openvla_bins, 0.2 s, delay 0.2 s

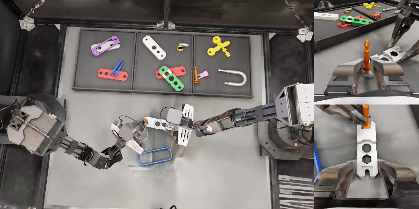R 39 80 1055, -66 5 75, 19 -95 24, 36. L -50 66 1043, 61 -57 55, 75 63 -18, 8. Camera 1061, 0 -23 -97

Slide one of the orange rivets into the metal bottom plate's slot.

128 128 128 128 128 128 253 128 128 128 127 128 127 128
